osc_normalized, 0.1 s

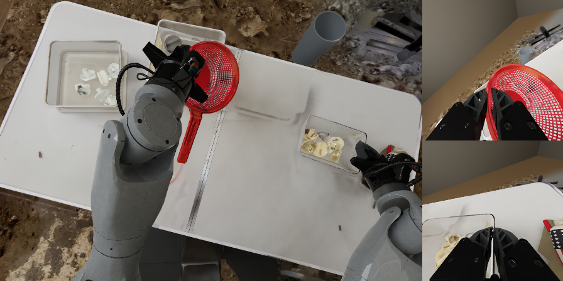R 359 -453 68, 77 -9 -63, -29 -93 -22, 3. L 555 16 224, 80 -27 -54, -54 -71 -45, 4. Camera 295 -2 718, 13 -5 -99, -2 -100 5

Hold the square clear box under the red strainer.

[0.000, 0.000, 0.027, 0.000, 0.000, 0.000, 1.00, 0.011, -0.141, -0.098, -0.145, 0.150, -0.061, 1.00]
